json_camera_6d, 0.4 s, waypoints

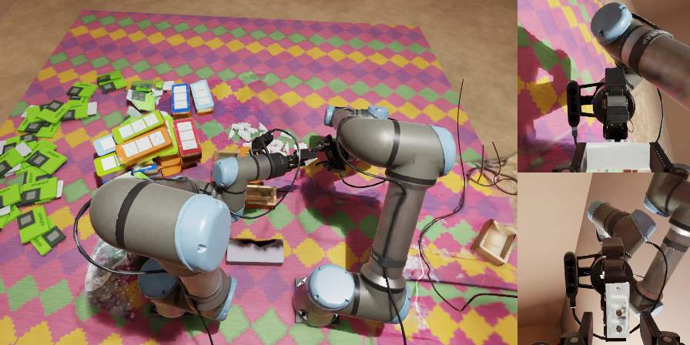R 191 -51 991, -83 17 -53, 33 91 -24, 44. L 159 -44 973, 83 -17 53, 45 -37 -81, 56. Camera 1062, 2 -55 -84
{"right": {"position": [0.191, -0.051, 0.991], "rotation": [-0.441, 0.373, 0.816, 0.333, 0.912, -0.237], "gripper": 0.044}, "left": {"position": [0.159, -0.044, 0.973], "rotation": [-0.332, -0.914, 0.234, 0.447, -0.370, -0.814], "gripper": 0.056}}

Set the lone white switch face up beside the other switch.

{"right": {"position": [0.281, -0.076, 1.032], "rotation": [-0.324, 0.340, 0.883, 0.371, 0.904, -0.212], "gripper": 0.044}, "left": {"position": [0.160, -0.044, 0.973], "rotation": [-0.332, -0.914, 0.233, 0.447, -0.370, -0.814], "gripper": 0.016}}
